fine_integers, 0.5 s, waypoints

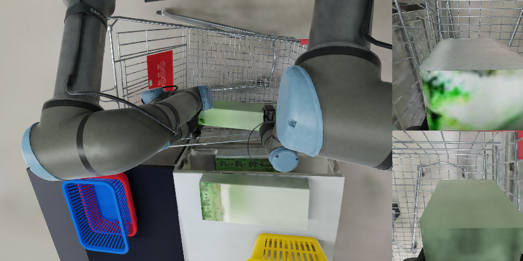R -514 26 -154, 1 18 -98, -100 9 1, 78. L -495 260 -171, -4 -28 -96, 100 -9 -2, 78. Camera -123 3 872, -38 25 -89, -10 -97 -23
-51398,2559,-15363,-20344,22208,1916,7807,-49507,26013,-17136,21703,19900,-3255,7792

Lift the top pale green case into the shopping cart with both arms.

-48326,3840,-31804,-20130,22462,1742,3799,-45594,27421,-33755,21882,19571,-3119,3795
